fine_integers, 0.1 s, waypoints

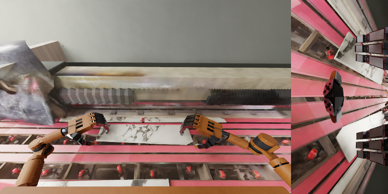R 423 -334 55, -17 7 -98, -98 -13 16, 81, tips -129 -42 140, -183 -134 130, -162 -164 127, -136 -190 114. L 442 343 52, -16 -4 -99, 96 -25 -14, 80, tips -131 50 137, -173 143 127, -147 170 126, -121 194 114. Base. Camera 84 1 716, 77 -1 -63, 0 -100 1
42346,-33359,5456,23034,-20359,-2667,8106,-12913,-4217,14050,-18339,-13351,12975,-16156,-16444,12726,-13645,-19011,11410,44182,34296,5186,-24185,-18885,2282,8033,-13138,5001,13654,-17339,14262,12690,-14733,16982,12606,-12060,19413,11436,0,0,0

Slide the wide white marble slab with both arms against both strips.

39633,-32128,5783,23581,-19480,-2835,7246,-12966,-4449,13882,-17480,-12726,13134,-15300,-15774,12901,-12842,-18338,11588,41698,33183,5423,-24660,-17984,2435,7237,-13161,5208,13511,-16665,13670,12806,-14062,16348,12729,-11434,18781,11564,-12,0,-6
